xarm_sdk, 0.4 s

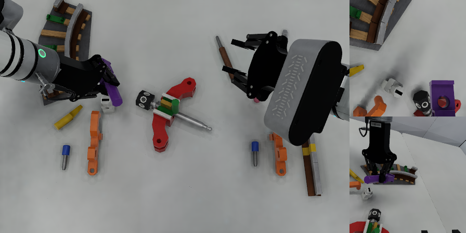R 387 -76 291, 58 54 -62, 81 -30 50, 32. L 414 131 145, 18 -51 -84, 51 -68 53, 18. Camera 110 14 790, 35 0 -93, 0 -100 0
right.set_servo_cartesian([386.7, -76.1, 291.5, 141.0, -37.6, 95.8])
right.set_gripper_position(432)
left.set_servo_cartesian([413.6, 131.1, 145.5, 147.9, 7.9, 31.6])
left.set_gripper_position(238)

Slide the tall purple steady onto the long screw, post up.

right.set_servo_cartesian([386.9, -76.2, 291.5, 141.0, -37.7, 95.7])
right.set_gripper_position(420)
left.set_servo_cartesian([427.4, 91.1, 168.4, 144.4, 16.2, 35.3])
left.set_gripper_position(0)
